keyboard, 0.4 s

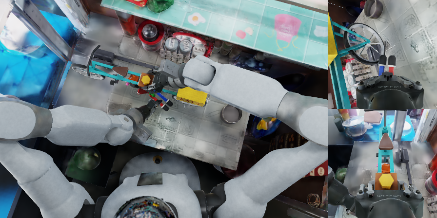R -72 939 276, -61 78 16, 27 1 96, 54. L -9 1040 219, 48 74 47, -49 67 -55, 0. Camera 1182, 0 98 18, 100 0 0

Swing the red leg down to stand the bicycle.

R> d1 f2 x15 L> a33 f29 s3 i3 e4 l10
